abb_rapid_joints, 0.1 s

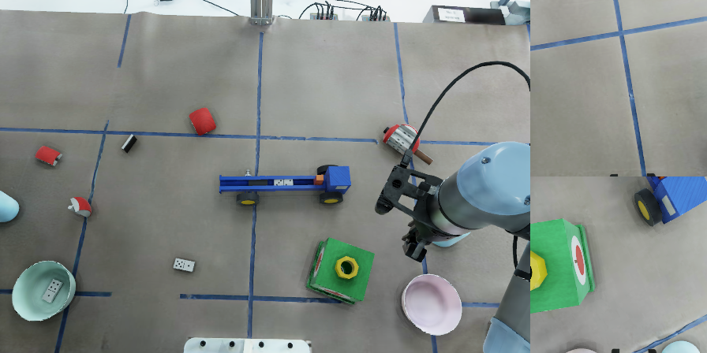R joints 31 -80 128 -102 109 3, 327 -305 164, 0 -8 -100, 88 -47 4, 26. L joints -88 -81 -102 -88 -135 6, 417 822 226, -4 3 -100, -15 -99 -2, 26. Camera 195 -22 807, 35 0 -94, 2 -100 1
T_ROB_R: MoveAbsJ [31.1,-79.9,127.8,-102.1,108.9,3.3], vmax, fine, tool0;
T_ROB_R: g_MoveTo 26.4;
T_ROB_L: MoveAbsJ [-88.2,-80.6,-101.7,-88.1,-134.9,6.5], vmax, fine, tool0;
T_ROB_L: g_MoveTo 26.4;

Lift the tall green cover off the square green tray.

T_ROB_R: MoveAbsJ [20.2,-75.2,133.6,-105.8,103.6,4.7], vmax, fine, tool0;
T_ROB_R: g_MoveTo 26.0;
T_ROB_L: g_MoveTo 26.5;
